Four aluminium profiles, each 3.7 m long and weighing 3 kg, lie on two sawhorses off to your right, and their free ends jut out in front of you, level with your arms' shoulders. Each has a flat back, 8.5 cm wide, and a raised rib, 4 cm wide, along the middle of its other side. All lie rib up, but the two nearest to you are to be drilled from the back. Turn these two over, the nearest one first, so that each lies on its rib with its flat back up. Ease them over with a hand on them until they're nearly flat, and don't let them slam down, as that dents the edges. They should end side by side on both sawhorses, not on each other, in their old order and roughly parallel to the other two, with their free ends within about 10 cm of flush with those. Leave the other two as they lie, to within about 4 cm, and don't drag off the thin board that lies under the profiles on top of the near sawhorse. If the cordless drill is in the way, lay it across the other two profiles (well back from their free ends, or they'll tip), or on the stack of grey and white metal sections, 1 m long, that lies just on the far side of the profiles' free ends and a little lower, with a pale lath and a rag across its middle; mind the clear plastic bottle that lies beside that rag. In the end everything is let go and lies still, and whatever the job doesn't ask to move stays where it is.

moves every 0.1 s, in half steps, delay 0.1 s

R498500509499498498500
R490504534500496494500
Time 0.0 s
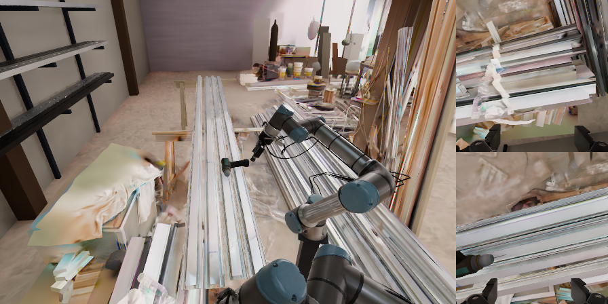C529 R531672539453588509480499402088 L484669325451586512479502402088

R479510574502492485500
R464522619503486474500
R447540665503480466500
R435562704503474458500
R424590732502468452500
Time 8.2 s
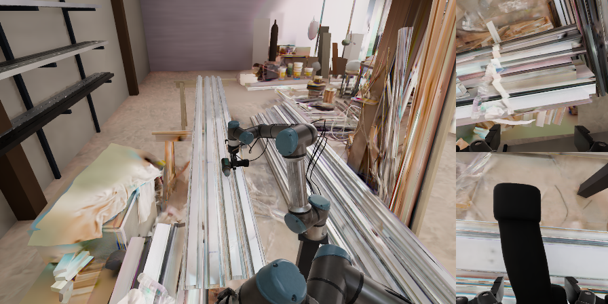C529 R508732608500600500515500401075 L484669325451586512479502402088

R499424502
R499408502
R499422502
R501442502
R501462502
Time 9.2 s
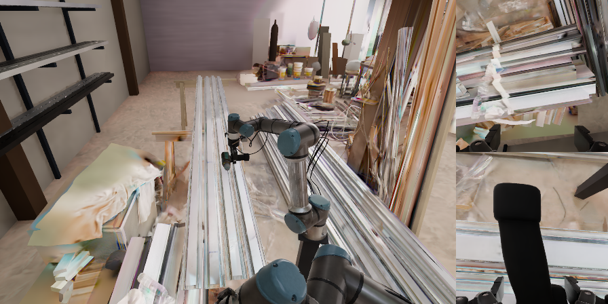C529 R508720608501600500515500401075 L484669325451586512479502402088

hold
hold
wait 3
R486502502
R452500507
R400498514
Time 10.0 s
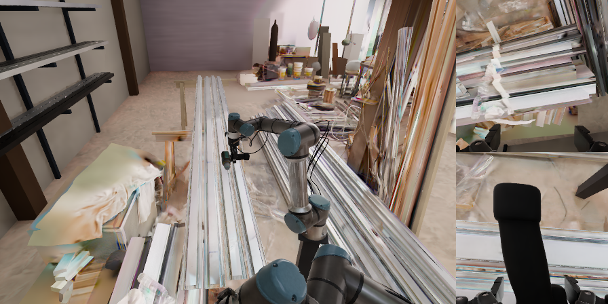C529 R508719608500600501515501401075 L484669325451586512479502402088

R343500515
R292506510
R257516497
R242528480
R299528477
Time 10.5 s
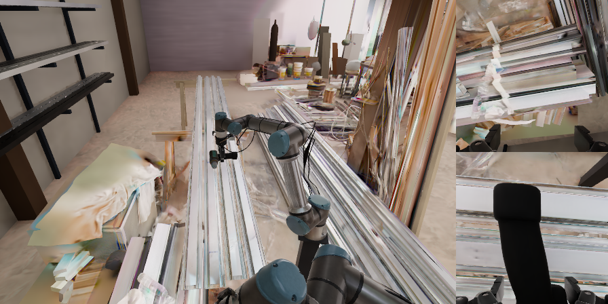C529 R480719610500600501515501401075 L484669325451586512479502402088

R312534464
R338536459
R367532461
R407524471
R443518480
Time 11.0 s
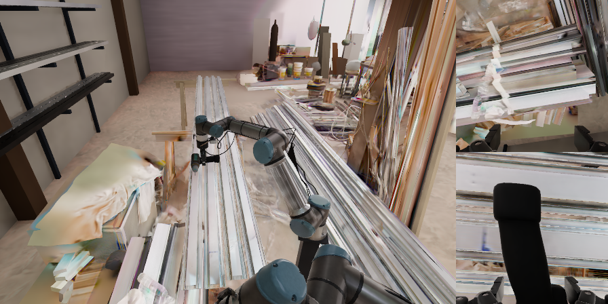C529 R455723605500600501515501401075 L484669325451586512479502402088

R470512489
R486508493
R493506496
R497504497
R498504499
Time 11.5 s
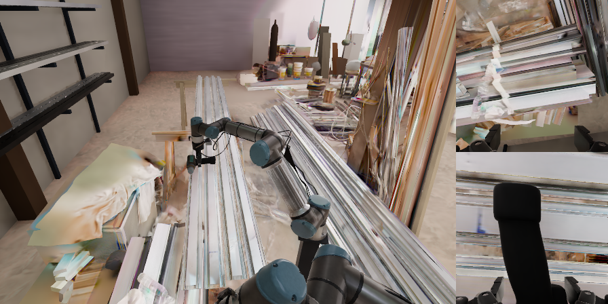C529 R451724604500600501515501401075 L484669325451586512479502402088

hold
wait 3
R502502499
R502504499
R502506499
R502506501
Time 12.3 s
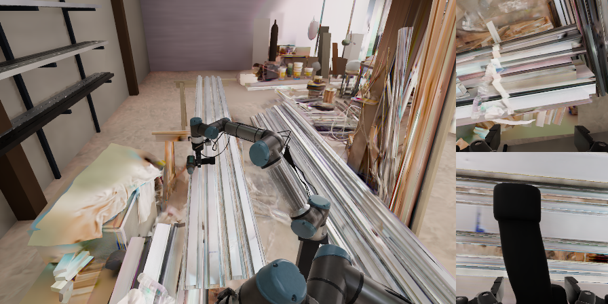C529 R451725604500600500515500401075 L484669325451586512479502402088

R501506502
R501506502
R501506502
R501508502
R502508501
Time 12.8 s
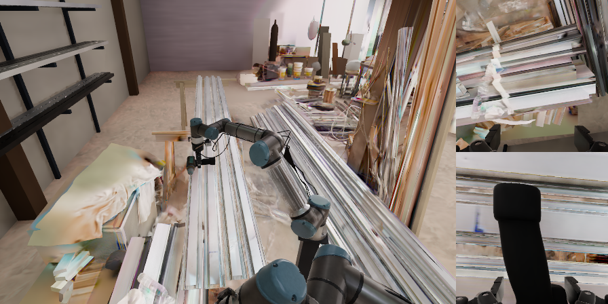C529 R451726604500600500515500401075 L484669325451586512479502402088

R502508501
R502510499
R502508501
R501508502
R501508502
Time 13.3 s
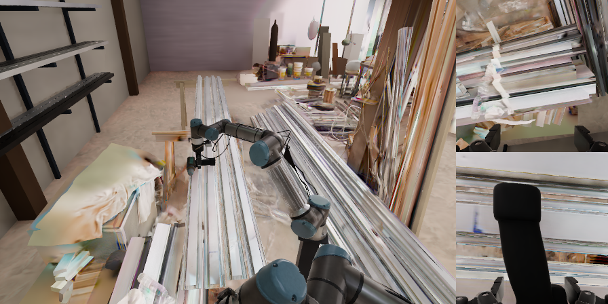C529 R451727604500600500515500401075 L484669325451586512479502402088

R501508502
R502510501
R502510501
R502510501
R502510501
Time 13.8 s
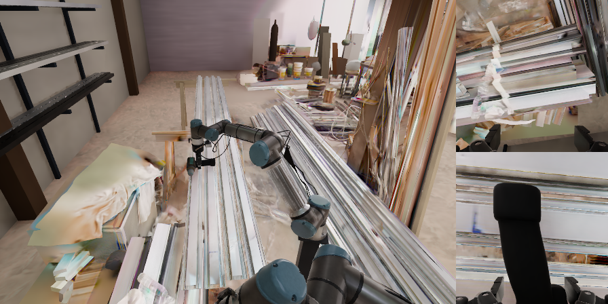C529 R451728604500600500515500401075 L484669325451586512479502402088

R500510500
R501510502
R501510502
R502510499
R502510499
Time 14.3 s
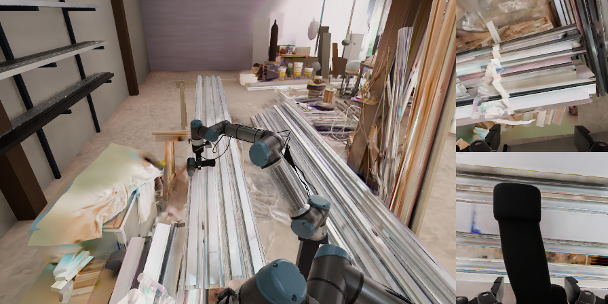C529 R451729604500600500515500401075 L484669325451586512479502402088

R502510499
R502510501
R501508502
R501506502
R501504502
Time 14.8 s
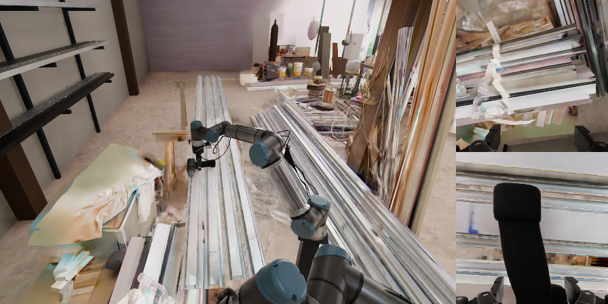C529 R451731604500600500515500401075 L484669325451586512479502402088

hold
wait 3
R502500499500500500514
R502500499500500500514
R502498499500500500514
R502496499500500500514
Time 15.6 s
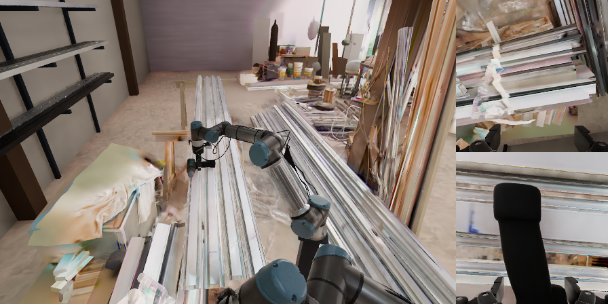C529 R451731604500600501515501401076 L484669325451586512479502402088

R502484499500500500512
R500472500
R502434499
R500398500
R513364488
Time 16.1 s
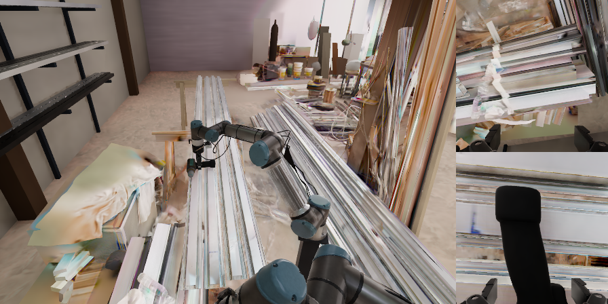C529 R451728604500600500515500401088 L484669325451586512479502402088

R529340476
R552334455
R547370458
R562372446
R547410458500504500500
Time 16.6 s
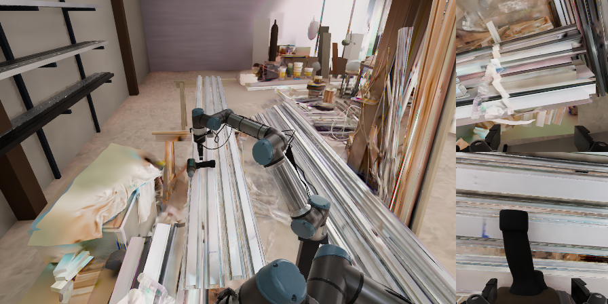C529 R456706600500600501515501401088 L484669325451586512479502402088

R535438468500506500500
R521464480500506500500
R511480487
R506488492
R505494495
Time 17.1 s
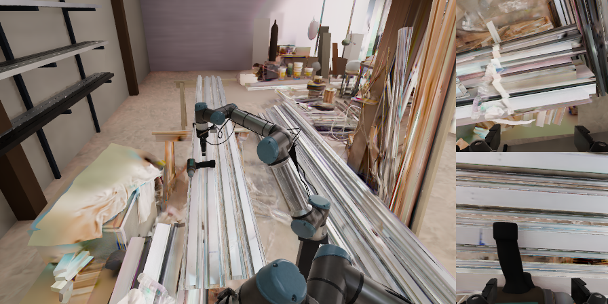C529 R460699597500600501513501401088 L484669325451586512479502402088

R503494495
R501496496
R501498498
hold
hold
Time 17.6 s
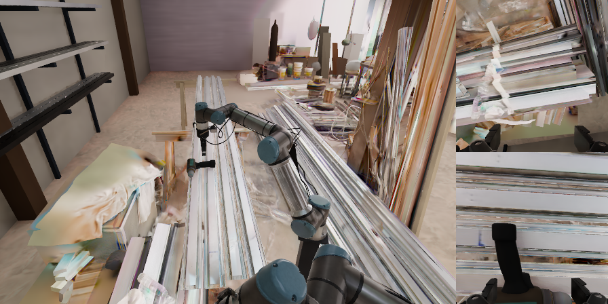C529 R461698596500600501512501401088 L484669325451586512479502402088

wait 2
R496502493
R487506468499500496500
R475510430500500494500
R460518382501502489500
R448524330504502484500
R442534277506502482500
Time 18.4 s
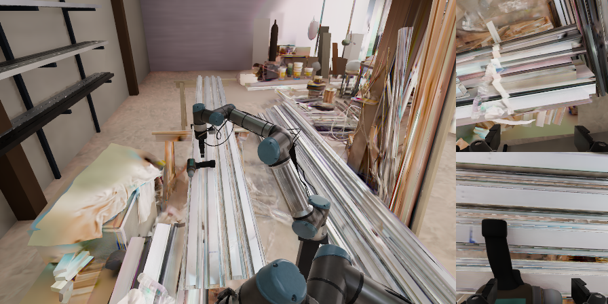C529 R457699586503600501512501401088 L484669325451586512479502402088

R442542230508500477500
R457536280507500481500
R465538248511500480500
R479540216515500479500
R488532269514500484500
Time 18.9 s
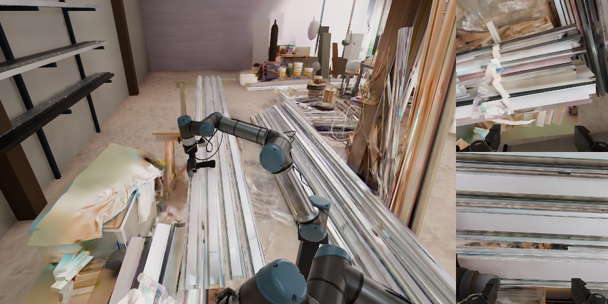C529 R450703549513599505512504401088 L484669325451586512479502402088

R501536226518498483500
R506528298515498486500
R522532250521498486500
R545534204527496486500
R542528255524496489500
